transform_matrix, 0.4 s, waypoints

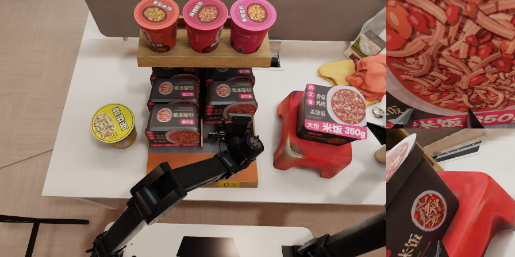R 378 -483 183, 69 64 -33, 37 -71 -60, 0. L 430 -71 75, 93 8 -36, 3 -99 -16, 43. Camera 60 46 873, 39 1 -92, 3 -100 0
right matrix: 0.620 0.366 0.694 0.378 -0.293 -0.712 0.638 -0.483 0.728 -0.599 -0.334 0.183; gripper: 0.000
left matrix: 0.367 0.027 0.930 0.430 -0.143 -0.986 0.085 -0.071 0.919 -0.164 -0.358 0.075; gripper: 0.043

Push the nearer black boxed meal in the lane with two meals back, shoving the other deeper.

right matrix: 0.620 0.366 0.694 0.378 -0.292 -0.713 0.638 -0.483 0.728 -0.598 -0.335 0.183
left matrix: 0.359 0.038 0.932 0.442 -0.133 -0.987 0.091 -0.068 0.924 -0.157 -0.350 0.078; gripper: 0.044
